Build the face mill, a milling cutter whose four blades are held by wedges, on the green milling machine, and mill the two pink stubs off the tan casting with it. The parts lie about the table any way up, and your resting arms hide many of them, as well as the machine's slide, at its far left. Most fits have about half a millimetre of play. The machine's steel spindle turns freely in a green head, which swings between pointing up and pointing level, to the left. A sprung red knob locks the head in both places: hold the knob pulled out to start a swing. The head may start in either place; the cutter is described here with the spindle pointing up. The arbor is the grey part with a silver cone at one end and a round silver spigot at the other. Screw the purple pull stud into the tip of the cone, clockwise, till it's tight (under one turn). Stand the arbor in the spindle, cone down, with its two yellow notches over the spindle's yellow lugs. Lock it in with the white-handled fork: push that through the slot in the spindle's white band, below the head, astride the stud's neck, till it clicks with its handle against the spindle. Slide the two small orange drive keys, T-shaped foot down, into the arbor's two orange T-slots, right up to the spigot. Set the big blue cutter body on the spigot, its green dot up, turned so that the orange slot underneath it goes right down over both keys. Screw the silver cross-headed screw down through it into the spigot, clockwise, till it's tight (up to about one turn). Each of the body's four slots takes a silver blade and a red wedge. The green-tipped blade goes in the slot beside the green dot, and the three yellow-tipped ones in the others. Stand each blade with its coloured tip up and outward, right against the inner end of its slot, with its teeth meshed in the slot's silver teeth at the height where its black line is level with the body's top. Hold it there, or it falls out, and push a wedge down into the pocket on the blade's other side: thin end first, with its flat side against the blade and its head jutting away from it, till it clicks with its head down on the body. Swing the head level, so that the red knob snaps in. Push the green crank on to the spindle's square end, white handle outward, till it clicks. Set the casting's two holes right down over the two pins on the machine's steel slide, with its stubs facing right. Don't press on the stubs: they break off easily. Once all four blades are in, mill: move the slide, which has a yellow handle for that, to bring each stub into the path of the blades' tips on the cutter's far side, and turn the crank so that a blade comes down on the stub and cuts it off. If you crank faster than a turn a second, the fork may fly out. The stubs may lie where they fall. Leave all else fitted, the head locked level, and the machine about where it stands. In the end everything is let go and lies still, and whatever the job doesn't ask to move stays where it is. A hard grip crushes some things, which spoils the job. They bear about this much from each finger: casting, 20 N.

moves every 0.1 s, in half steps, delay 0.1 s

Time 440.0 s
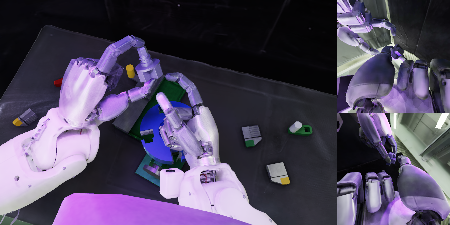C566 R500608308429449549484444419064e576646208 L490601317588502547471424559052e387623243

hold
hold
hold
R497496503504510489500
R495494503509520475500
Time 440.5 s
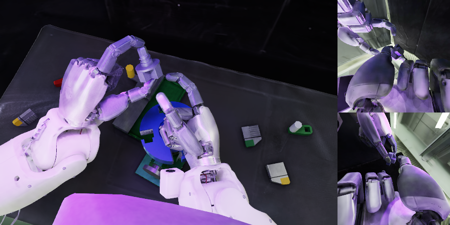C566 R500608309429450550481445419064e576646209 L490601317588502547471424559052e387623243

R493492504510520473500
R493494506510520473500
R491494504510522473500e485502518
R491494504511522475500e480506513
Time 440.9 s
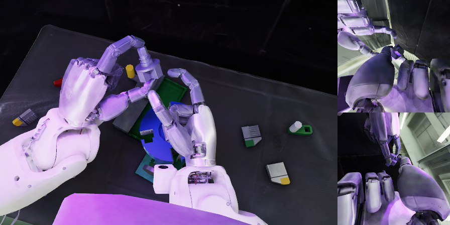C566 R498607310429460558458457420064e577644214 L490601317588502547471424559052e388623243

R495498503505512487500e498494517 Le500502500
Re514488515 Le500502500
Re515486513 Le500500502
Re515486513 Le500500502
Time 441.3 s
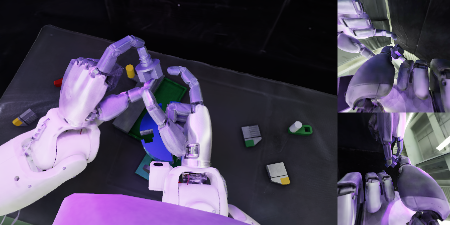C566 R497607310430464562449464422064e576643217 L490601317589502546471424559052e388623243

hold
hold
hold
hold
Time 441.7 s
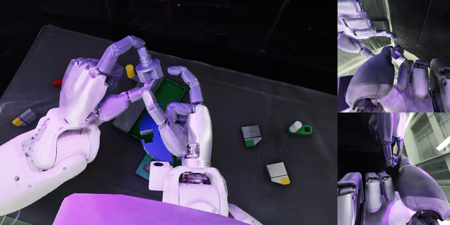C566 R497606310430464562449464422064e577642218 L490601317589502546471424559052e388623243

Re486516483
hold
hold
hold
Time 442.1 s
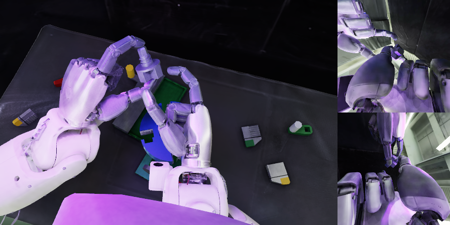C566 R497607310430465562449464422064e575644217 L490601317589502546471424559052e388623243

hold
hold
hold
R500500500500498500510
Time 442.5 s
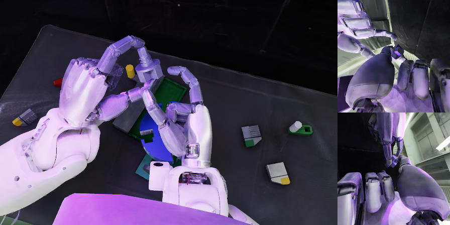C566 R497607310430464562449464422064e575644216 L490601317589502547471424559052e388623243

R500500500500498500510
R500500500500500500505
hold
hold
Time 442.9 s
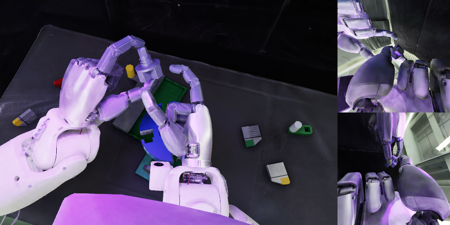C566 R497606310430464562449464422073e575644216 L490601317589502547471424559052e388623243

hold
R505502495
R510504492
R510506492e502506481
R508506492e500506482
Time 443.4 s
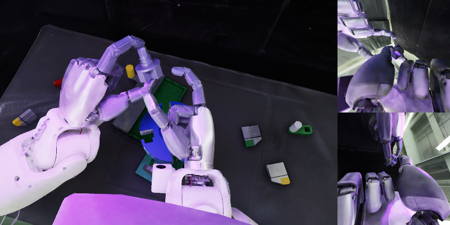C566 R499607309430464562449464422073e576644214 L490601317589502547471424559052e388623243

R508506492
R507504494
R507504494
R507502494
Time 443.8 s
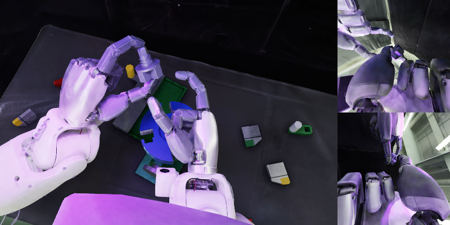C566 R500608307430464562449464422073e577645211 L490601317589502547471424559052e388623243

R505502495
R505502495
R505502497
R505502497
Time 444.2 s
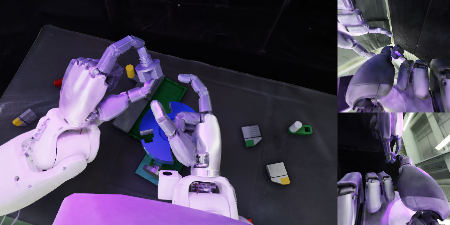C566 R501609306430464562449464422073e578645210 L490601317589502547471424559052e388623243

R505504495
R505504495
R505502497
R505502497
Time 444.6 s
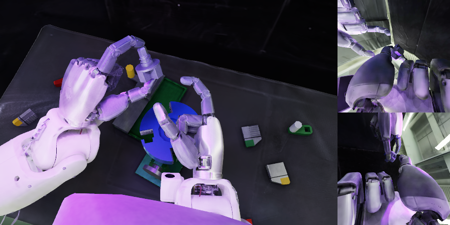C566 R503609305430464562449464422073e578645208 L490601317589502547471424559052e388623243

R503502495
R503502495
R503502497
hold
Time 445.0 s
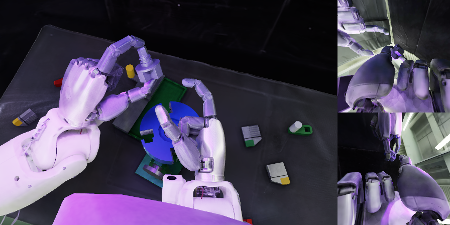C566 R503610305430464562449464422073e579644207 L490601317589502547471424559052e388623243

hold
hold
hold
R500500500500500500490e506494507 Le500500500
R500500500500500500490e513490511 Le500500500
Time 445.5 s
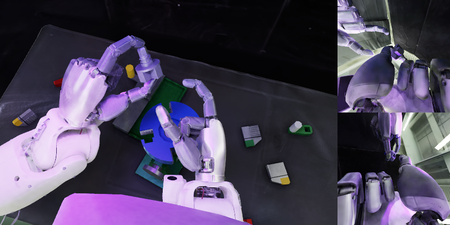C566 R503610304430464562449464422071e579644207 L490601317589502547471424559052e388623243

hold
hold
hold
hold
hold
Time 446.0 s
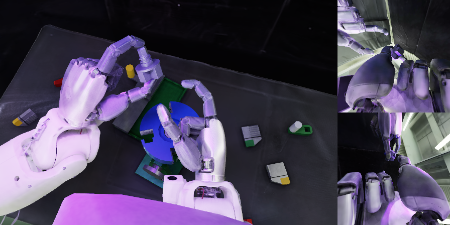C566 R503610304430464562449464422065e580643208 L490601317589502547471424559052e388623243

hold
hold
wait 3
R500500500500500500511
R500500500500500500511
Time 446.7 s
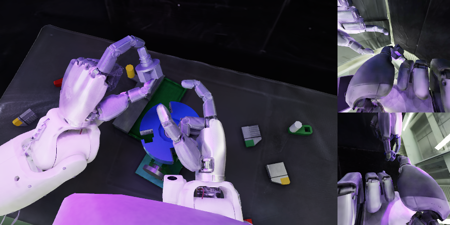C566 R503610304430464562449464422066e581643209 L490601317589502547471424559052e388623243

R500500500500500500505
hold
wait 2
R505502495
R505502495
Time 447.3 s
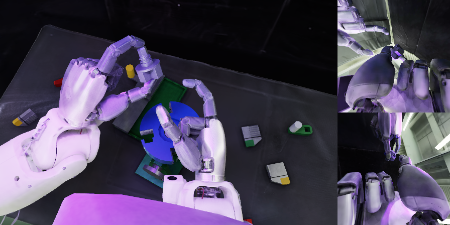C566 R504610304430464562449464422073e581643208 L490601317589502547471424559052e388623243

Re494506491
Re492506494
hold
hold
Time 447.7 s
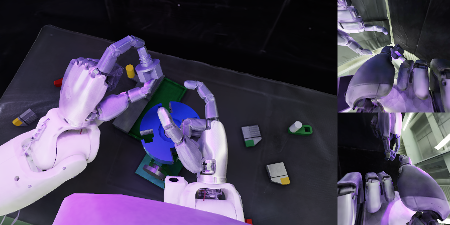C566 R504610304430464562449464422073e581644207 L490601317589502547471424559052e388624243

hold
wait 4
R507498511502502500490 L510500508
R513498522504502501490 L520500514502498500490
R515496523504502501500e473520488 L521500514502496502490
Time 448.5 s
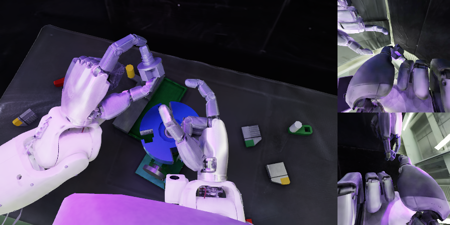C566 R505610305430464562449465422067e580644207 L491601319588502547471424558052e389625244

R513498522504502501500e467522483 L521500514e531530501
R510500518 L520500514500498500490e531530499
R512498516504502501500 L519500510500498500490
R509496514e476514493 L514498509
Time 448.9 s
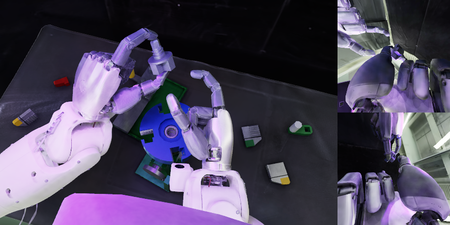C566 R508609310431462562448467421065e575647205 L496601321587502549470423557052e395630245

R507498515e473516490 L512500510500498500490
R507500513502502502500 L512500510500496502490
R508498510 L512500508
R507498511 L512500506
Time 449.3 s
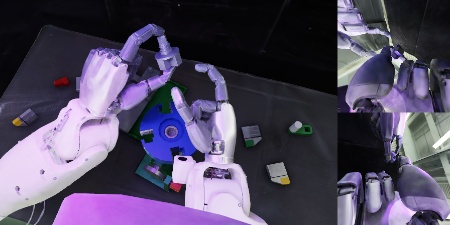C566 R510609313432460562447468421065e571649205 L498601323586503550470423556052e398632246

R507498511502500500500 L510500506
R506498509e480510494 L508500506502498500490
R506498507502502500500e478510493 L508500506
R503502505 L507500505
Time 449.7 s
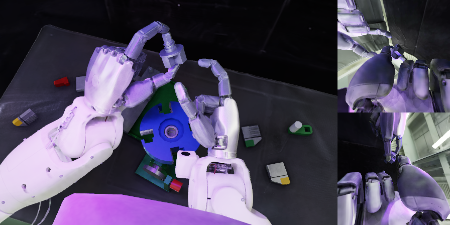C566 R511608315432459561447470421065e570650205 L500601325586503551469422555052e400633248

R504500507 L507500503
R504498507502500502500 L507500505
R505498505 L507500505
R505498505 L507500503500498502490
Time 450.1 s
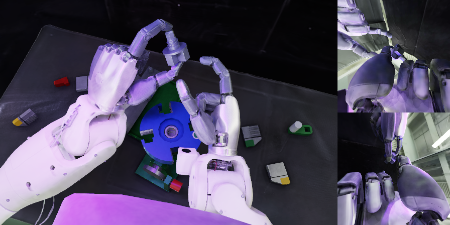C566 R512609316433458561446470421065e568650205 L502601326586502551469422555052e402634249

R503498505 L505502503
R503500505502500500500e487504499 L505500503
R503500505e487506499 L507500505
R503500505 L507500505
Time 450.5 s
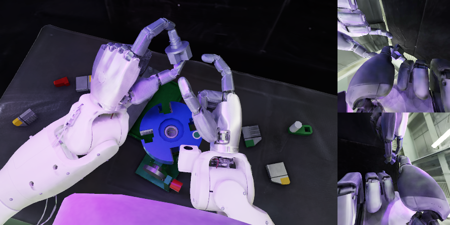C566 R513608317433458561446471421065e567651205 L503601326585503552469422555052e403634249

R503498505502502500500 L507500503
R503498505 L507500503500498500490
R503498505 L505500503
hold
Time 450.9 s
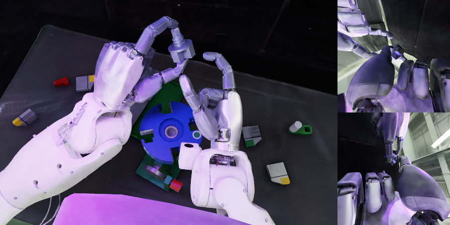C566 R513608318433458561446471421065e566651206 L504601327585503553469422554052e404635250

hold
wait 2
R497496503
R492494508
R490494508
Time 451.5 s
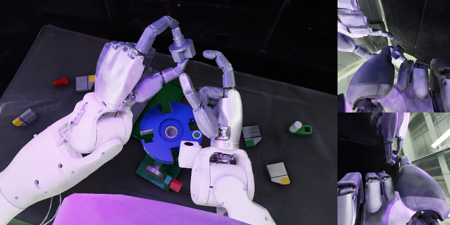C566 R513608319433458561446472421065e566651206 L504601327585503553469422554052e404635250

R492494508
R494496508
R493496506
R497496503
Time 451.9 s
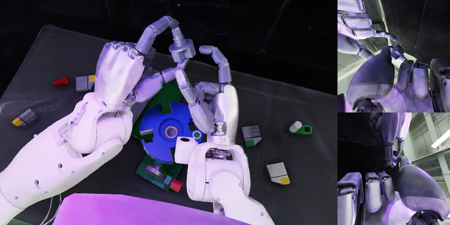C566 R511607321433458561446472421065e565651209 L504601327585503553469422554052e404635250

R497498503
R495498505
R495498505
R495496505
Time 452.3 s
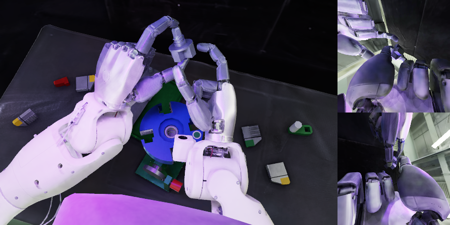C566 R510606322433458561446472421065e564651210 L504601327585503553469422554052e404635250

R495496505
R497498503
R497498503
R495498505
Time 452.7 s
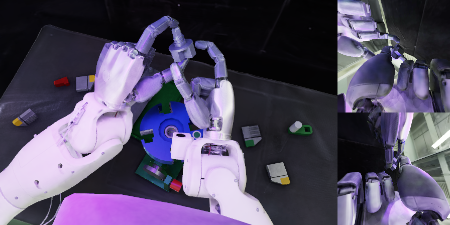C566 R509605323433458561446472421065e563650211 L504601327585503553469422554052e404635250

R497498505
R497498503
R495498503
R495498505
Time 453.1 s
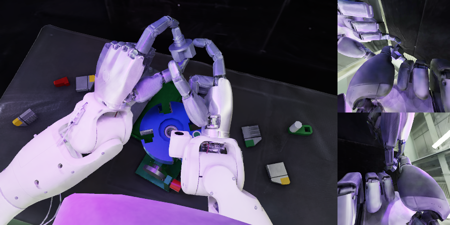C566 R508605323433458561446472421065e563650213 L504601327585503553469422554052e404635250

R497498505
R500500500500500500460
R500500500500500500460
R500500500500500498462
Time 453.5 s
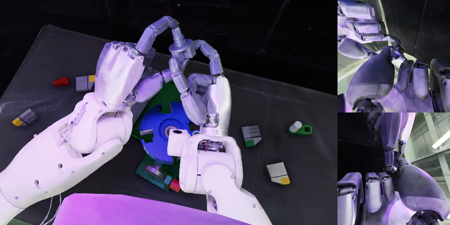C566 R508604324433457561446472421042e562650213 L504601327585503553469422554052e405635250

R500500500502500498462
R500500500502500500462e493504495
Re493504495
hold
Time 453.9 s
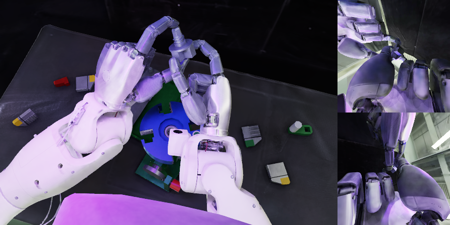C566 R508604324433457561446472421042e562650213 L504601327585503553469422554052e405635250

hold
hold
L500500500500500500521
L500500500500500500521
L500500500500500500518
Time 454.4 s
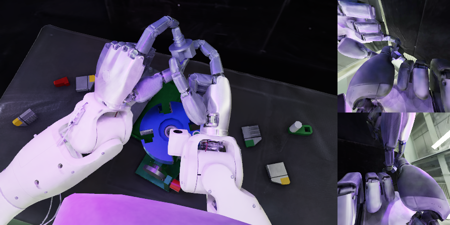C566 R508604324433458561446472421042e562650213 L504601327585503553469422554059e405635250

hold
hold
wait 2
R499496496507494486490
R498494492514490472490
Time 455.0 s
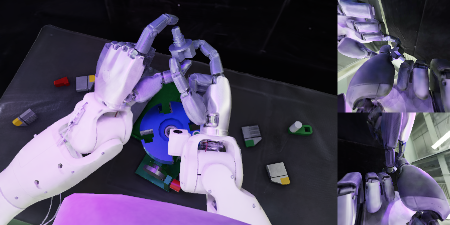C566 R508604324431458560446474420042e562650213 L504601327585503553469422554068e404635250

R501496496511492477490 L490500494
R502496498507494486490 L479500486
R499496496508496488490 L474502485
R499498496508496488490 L477502487
